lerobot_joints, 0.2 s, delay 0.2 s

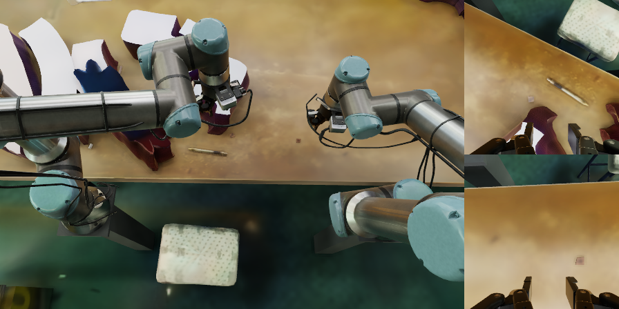R joints 100 -106 141 -125 -90 12, 272 -288 94, 0 0 -100, 4 100 0, 44. L joints 17 -89 107 -108 -90 -99, 265 48 218, 0 0 -100, -43 90 0, 45. Camera -220 -11 1075, 37 2 -93, 2 -100 -1
{"right_j1.pos": 100.1, "right_j2.pos": -106.3, "right_j3.pos": 141.3, "right_j4.pos": -124.7, "right_j5.pos": -90.3, "right_j6.pos": 12.5, "right_grip.pos": 50, "left_j1.pos": 16.5, "left_j2.pos": -89.2, "left_j3.pos": 106.7, "left_j4.pos": -107.7, "left_j5.pos": -89.9, "left_j6.pos": -98.8, "left_grip.pos": 51}

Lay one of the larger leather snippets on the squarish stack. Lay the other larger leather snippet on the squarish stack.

{"right_j1.pos": 111.2, "right_j2.pos": -97.3, "right_j3.pos": 140.3, "right_j4.pos": -132.7, "right_j5.pos": -90.3, "right_j6.pos": 26.4, "right_grip.pos": 50, "left_j1.pos": 15.5, "left_j2.pos": -77.1, "left_j3.pos": 111.3, "left_j4.pos": -124.5, "left_j5.pos": -89.9, "left_j6.pos": -106.5, "left_grip.pos": 50}
